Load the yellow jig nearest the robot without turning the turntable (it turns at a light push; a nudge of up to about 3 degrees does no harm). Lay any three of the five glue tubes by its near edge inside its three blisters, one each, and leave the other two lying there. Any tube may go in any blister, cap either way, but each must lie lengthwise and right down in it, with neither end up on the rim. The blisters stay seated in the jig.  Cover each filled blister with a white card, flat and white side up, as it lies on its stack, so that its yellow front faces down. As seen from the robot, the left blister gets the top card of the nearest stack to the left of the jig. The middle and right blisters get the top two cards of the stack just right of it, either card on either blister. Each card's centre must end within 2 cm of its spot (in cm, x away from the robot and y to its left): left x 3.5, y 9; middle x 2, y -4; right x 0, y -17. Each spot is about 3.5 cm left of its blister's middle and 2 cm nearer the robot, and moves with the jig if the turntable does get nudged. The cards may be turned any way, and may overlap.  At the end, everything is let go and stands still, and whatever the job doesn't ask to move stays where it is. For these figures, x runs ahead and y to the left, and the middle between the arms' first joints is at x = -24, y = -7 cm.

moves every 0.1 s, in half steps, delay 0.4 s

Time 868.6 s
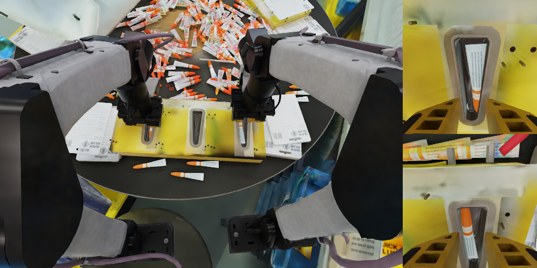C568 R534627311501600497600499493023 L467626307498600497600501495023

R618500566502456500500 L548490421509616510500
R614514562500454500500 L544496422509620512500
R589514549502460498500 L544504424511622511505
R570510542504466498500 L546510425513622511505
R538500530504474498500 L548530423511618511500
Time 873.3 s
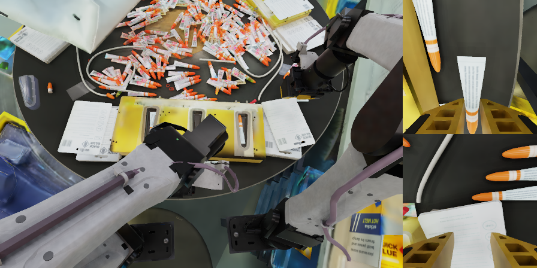C568 R571625329489599513599512493033 L490627275496599509498509400013

R498502424546590570500 L527474563495362486500
R494504428544584568500 L529474561495364486500
R494506434544580566500 L529474559497368488500
R489500451537564556500 L527478549497388488500
R486496463533550548500 L522480539497406490500
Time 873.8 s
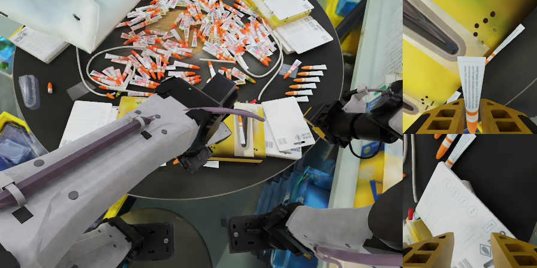C568 R580626309480584551567549445033 L494620287494600505564508424013

R479490483524528533500 L517482521498438492500
R478488495517512521500 L515484513500464494500
R478488503513502511500 L512486505500480496500
R482490501510500505500 L510488505502488496500
R482492501508500506500 L508488506502492496500
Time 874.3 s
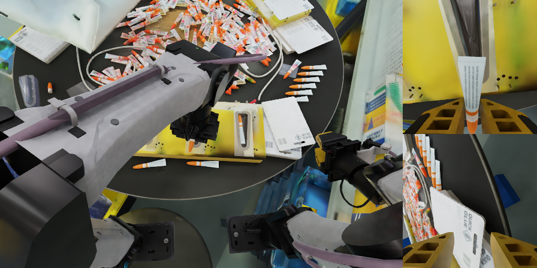C568 R584629296490565575517575436033 L498618296496600499598504482013

R484494501508500504500 L508488506502494498500
R488496501506500504500 L508488506
R492498500 L504492504
R496498500
hold
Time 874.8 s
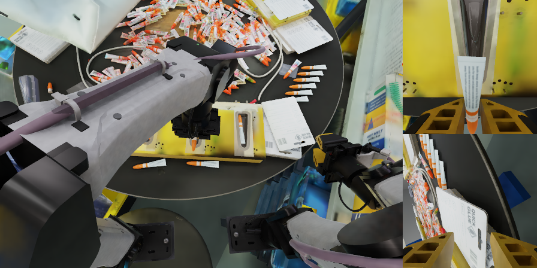C568 R583628296489562578511579439033 L499617297498600499600502493013

hold
hold
hold
R498518500500500498500 L503512518500502500490
R498536500500498496500 L504526538
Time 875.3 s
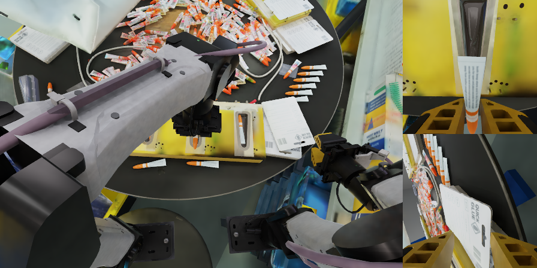C568 R582627297488559579509580441033 L499616297498600499600502495013

R492552498498498498500 L503542550
R486560497 L499552558
R488544497 L498548542
R490528497494498504500 L497542524
R493514510 L497526510
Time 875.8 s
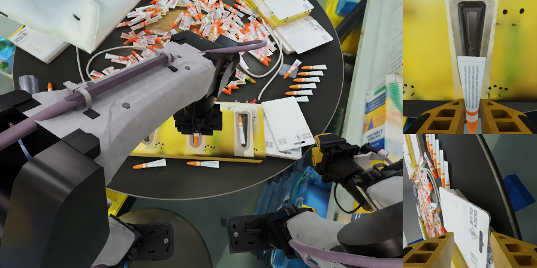C568 R583629297491558581513581443033 L500619300498600498600502496012

R493510526 L494518502
R488512535494500504500 L492514496498502500514
R488518533492502508500 L492514496498502500511
R491520519491504511500 L492514496498502500508
R492520504490506509500 L490514497
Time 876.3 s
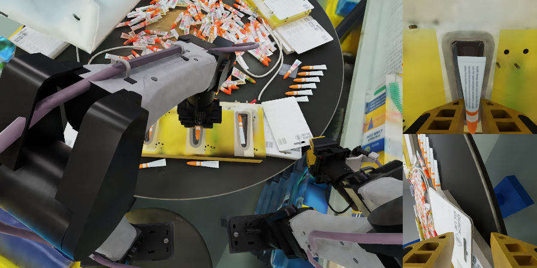C568 R582634298491557581515582444033 L501625307498600499600502496012

R498516500492504504483 L490490493
R498516498492502502483 L492462492
R498514498492502502475 L462440492503494490500
R496516498492500502483 L436422499515484477500
R498514498494500500489 L397426492524476465500
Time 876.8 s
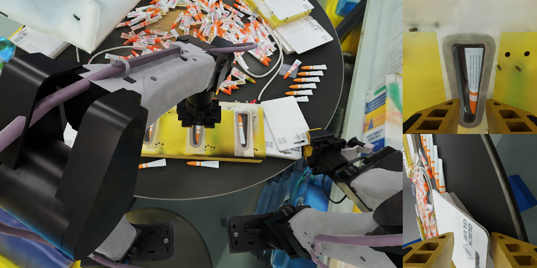C568 R581634303490557582514582444033 L501626307499600500600501496023

R500514498494500498489 L376444475524474459500
R500514496494500498489 L372464467524474455500
R502512496492502498490 L376470467523478453500
R502498494496502498490 L384476468527480450500
R502484494500502500490 L388480474531482448500
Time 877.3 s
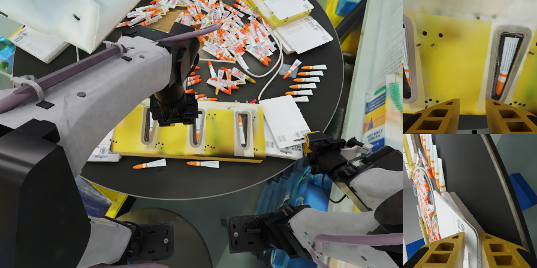C568 R580634303489557582512582445012 L489618305506600502600494506023

R504464498506502500490 L393488476533484448500
R504450504512502499490 L397490478537486448500
R505432514512502499490 L399504479537486448500
R503418524512500499491 L395506488541482450500
R508404530512500497492 L386504500546478455500
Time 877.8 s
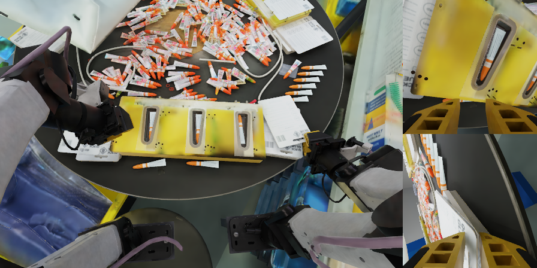C568 R580633303488557581511582444011 L454615298533592523585461535023

R508398532510500495493 L376502505548476461500
R509398524508502496495 L376504505546474465500
R513400515508504496500 L374506503544472470500
R515422511510502493500 L392502506539474478500
R515440513514500493500 L408500507535478484500
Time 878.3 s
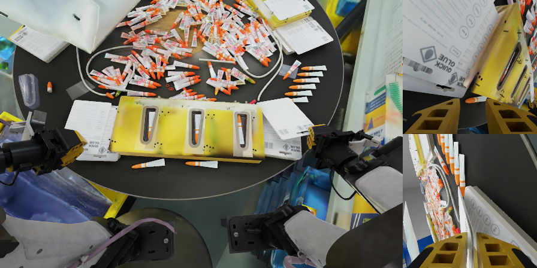C568 R578623305487555582509584446005 L429621290556570545553428545023

R511458511512500495498 L445492511526488495500
R507462510512500495498 L469490514518494503500
R507462510512500495498 L485484513512498505500
R507462510512498495498 L489484511508498504500
R507466510510498497498 L491486511506498504500
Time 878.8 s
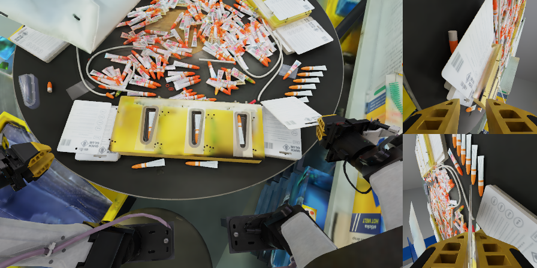C568 R579613306488556582509583444003 L410625288560546565525412540023

R502476508508498500498 L490488509506498502500
R498486504 L492490508
R498494500 L496492506
hold
hold
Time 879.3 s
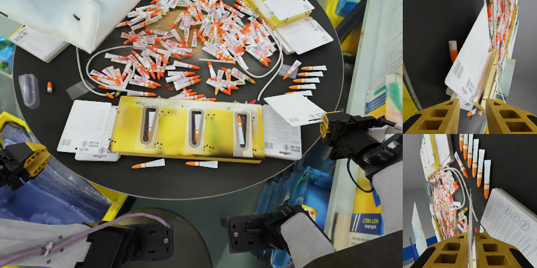C568 R580610308490554583511584447003 L407625289558542569525409534023

hold
hold
hold
R476496503500486500506 L496520500490500507500
R450492507500472500500 L490540501481502515500
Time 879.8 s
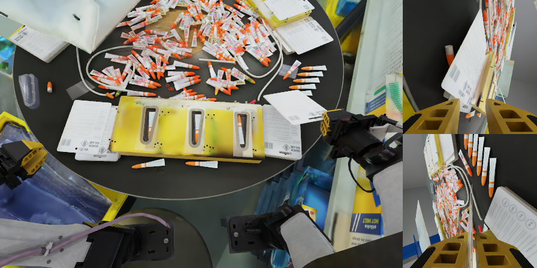C568 R579609308488552584510585448003 L406624290558541571525409533023

R410484511504448498500 L496552500481500511500
R379478517506430496500 L514554499482500499500
R361476518510418493500 L520546495486500493500
R357478518514414493500 L518540495488500493500
R358488512512416495500 L518532493490500493500
R358496508512418495500 L518524493490502493500
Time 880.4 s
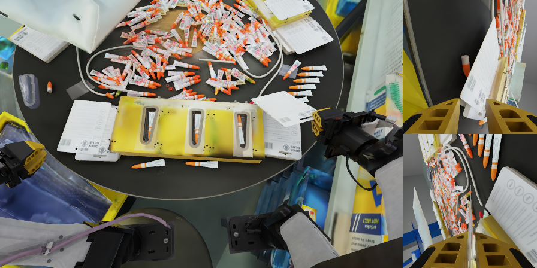C568 R570608308473554580514584448004 L402629291553548570533413535023

R360506502510424497500 L524520503492502492500
R362514497508428500500 L531520514492502494500
R365520493504432502500 L537518520492500494500
R371522493504434502500 L539510524494500492500
R394520496506446502500 L527500515494498492500
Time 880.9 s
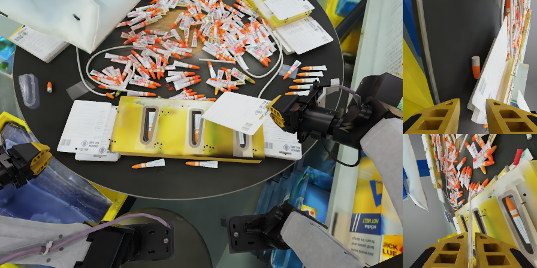C568 R543604311437552558538585464004 L403633291553550569533413537023

R414518497506456502500 L512492507498496496500
R450512497504474502500 L504476504509496489495
R474508497502486502500 L502462506521496483495
R490506499502494502500 L495446512523498487493
R492506500 L487446515524496495493
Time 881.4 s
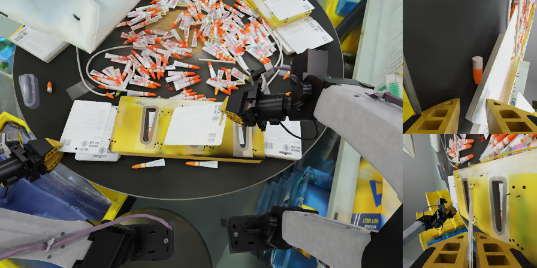C568 R514607310416551521549586489004 L408636294556550566531414539023

R494508498 L487450513518496501493
R494508498 L489454511514496503495
R494506498 L492460508510498503495
R496504498 L494460508506498506495
L494470506504500508495
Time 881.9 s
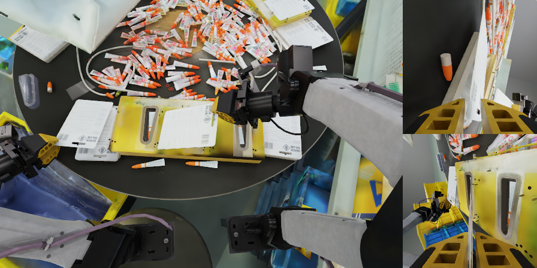C568 R510607310415550516550587493004 L410628296561538570520408532012

L494474504505500510500
L494462502502500508500
L496446502502500508500
L494434502503500510506
L492432502505500512500
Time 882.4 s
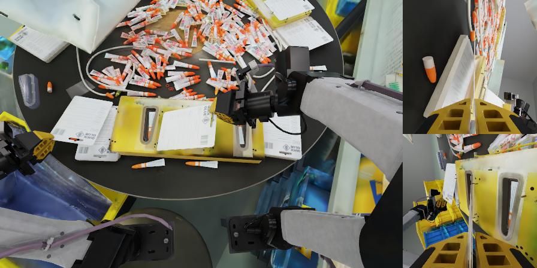C568 R509608310414549515549587494004 L409623298561534572518406529002

L494450500503500510500
L496470500503500510500
L498482500502500508500
L498484500502500508500
L498484500502500508500
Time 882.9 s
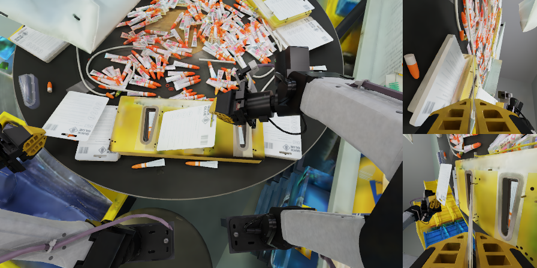C568 R509608310414549515549587495004 L409615298561534572517406529002

L500484500502500506500
L500486500502500506500
L500492500
hold
hold
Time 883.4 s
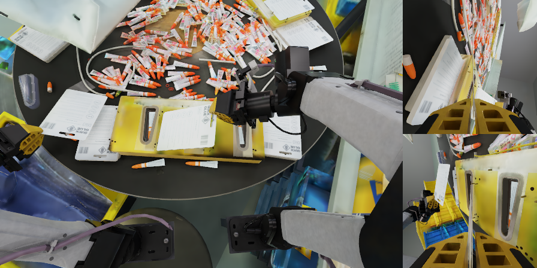C568 R509608310414549515549587495004 L409614298560534572519406529002

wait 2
R498510500498498498500
R496520500498496498500
R496526500498494500500
R496526500498494500500
R496516500
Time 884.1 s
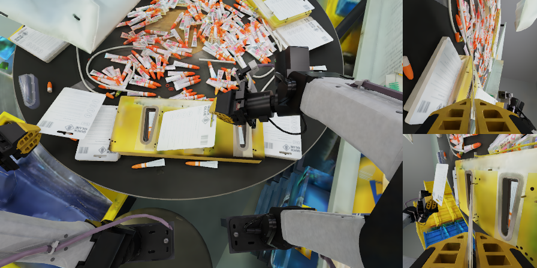C568 R509608310414549515549587494004 L409612298560535572521406528002

R500510500
R500504498500498500514
R498498498502498502510
R498498498500500502505
R498498498
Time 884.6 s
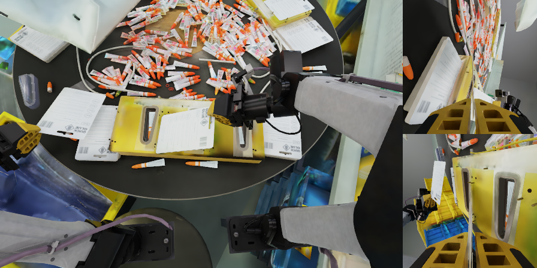C568 R508612310413548511548588494004 L409612298560535572521406528002

R504502496501500510500
R508508494501500516500
R514512493499498518500
R520512493499500518500
R522504495503500514500
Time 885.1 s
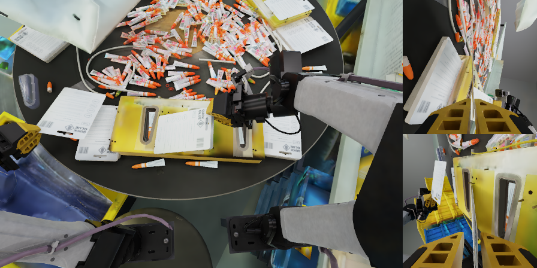C568 R508612310412547511547588495014 L409612298560535572521406528002

R522498495504500508500
R524496497504500504500
R526494501506500502500
R521492509508500502500
R513490515512500501500
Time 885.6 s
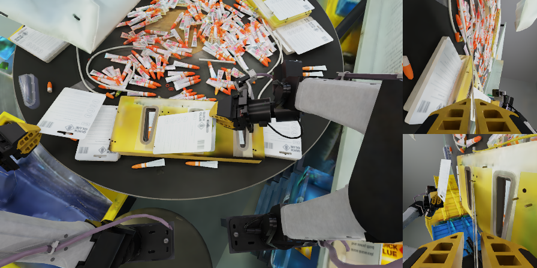C568 R510614309408539510538592493014 L409612298560535572521406528002

R511494513510500491495
R513498511505500484495
R513500511505502484495
R511496511505502486495
R509492510503502490495
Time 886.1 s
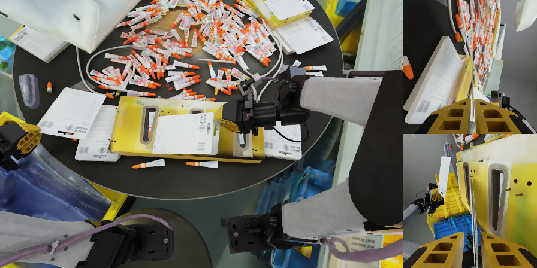C568 R512614308408538509537593493013 L409612298560535572521406528002

R509490510506502492500
R509492510506502492500
R509492510504502492500
R509494510504502494506
R506496506502502494500
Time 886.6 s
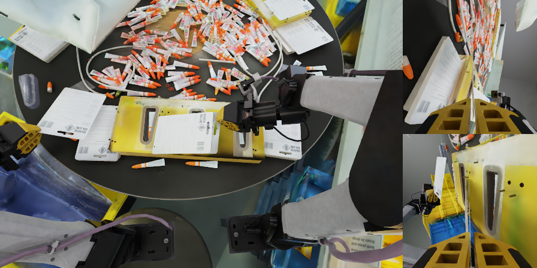C568 R513615308409541509541591493002 L409612298560535572521406528002

R504500502
hold
hold
hold
hold
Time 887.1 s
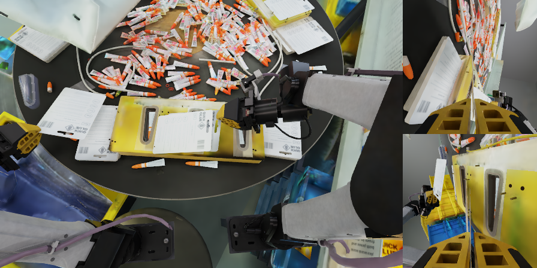C568 R513614309410543510543590494002 L409612298560535572521406528002

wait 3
R526500499500498500500
R552498497500496500500
R576500504504492502500
R586502505510488503500
R589502509516486503500 L524486497498500502500
R589502509520488505500 L546472492496500502500
R571508508520490503500 L581448484492498502500
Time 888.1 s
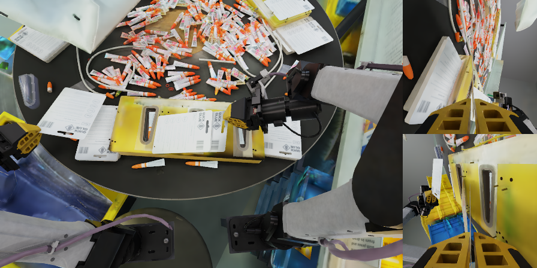C568 R519613308412546508545588488002 L409612298560535572521406528002

R552514505518492505500 L605436480490498503500
R526512503512496505500 L627450477486496501500
R512510503506498506500 L633474475484494499500
R506520502502500498517 L627502473480494493500
R506528504500504494517 L619518474477492489500
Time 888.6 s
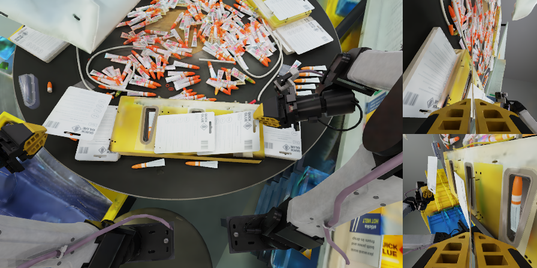C568 R536612308411546503546588490002 L415608296558537573525407527002

R510546503495506486510 L577536482479492485500
R508556498491508484500 L543546488481492483500
R501556488485508489500 L511554489479494485516
R495550484484508495500 L501554488477496491516
R491530486486508503500 L495562486478498499510
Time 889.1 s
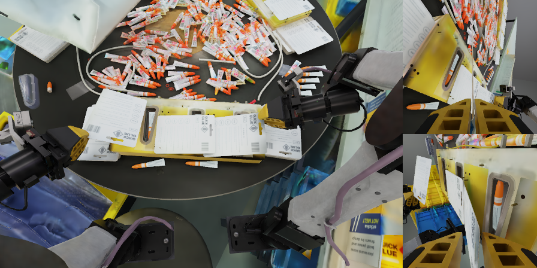C568 R541616309415552503552585501017 L444602291553545572534411530002

R487516487488508509500 L493574484476498501500
R497508488491506511500 L495580480472498500500
R509508489491506513500 L495582480472498500500
R520504491493506512500 L497574482474498499500
R532498498497506510500 L499568484478498497500
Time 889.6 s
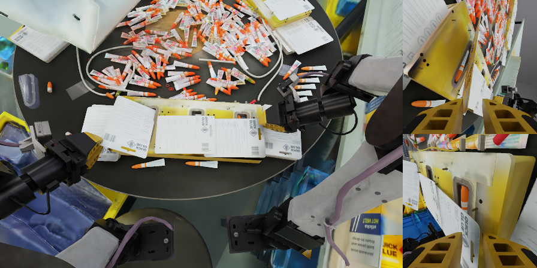C568 R544625309422562503563578500017 L447611289551549570534413536017

R532474502500504498516 L501548486482496493500
R532456502501504484516 L505530488485498491500
R524440503500504470528 L497518482488498493500
R520424505502506458521 L489516475490498493500
R516426505498508456527 L478508465490500497500
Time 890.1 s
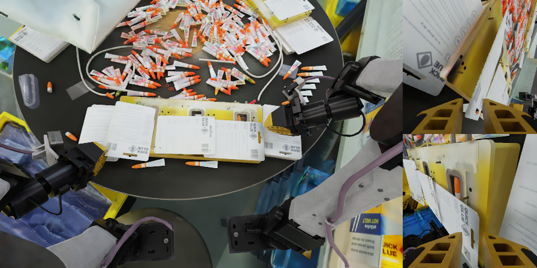C568 R549624307422562501562578495022 L445623287548557566538418543017

R508436502494508460517 L468496464494502500500
R502464498491508476508 L462472472487504517518
R498486498491508490500 L463456476477506527518
R494498498494508500500 L467446480466504534528
R488498501496506506500 L469444482458502534520
